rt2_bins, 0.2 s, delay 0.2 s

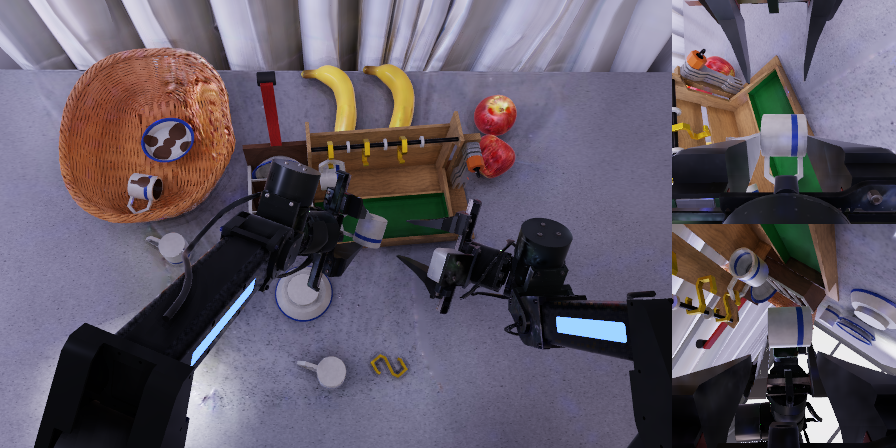R 416 -124 122, 50 83 -25, -77 30 -56, 54. L 440 -55 116, 25 -67 -70, -75 32 -58, 44. Camera 156 18 804, 40 -5 -92, -9 -100 1

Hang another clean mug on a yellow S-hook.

0 116 100 143 113 132 86 88 136 124 127 186 94 97 255
